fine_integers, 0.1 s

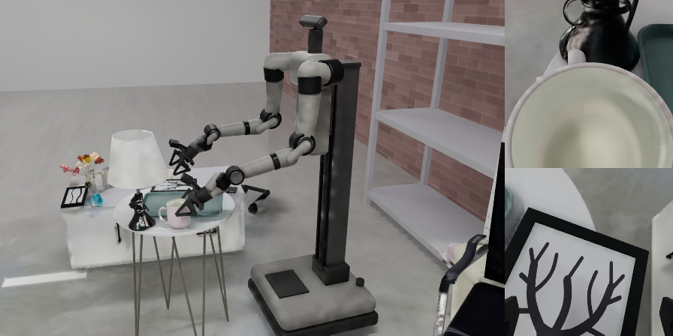R 586 -268 88, 74 -10 -67, 2 -99 17, 89. L 633 137 71, 83 -23 -51, -26 -97 1, 82. Base. Camera 885 1750 823, -30 -89 -34, -95 32 0
58550,-26779,8790,27384,1241,12010,8900,63293,13715,7114,25890,-3321,14792,8212,0,0,0

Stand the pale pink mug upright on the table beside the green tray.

58550,-26779,8790,27384,1241,12010,8888,63575,13702,7093,25825,-3325,14910,4112,-1,0,0
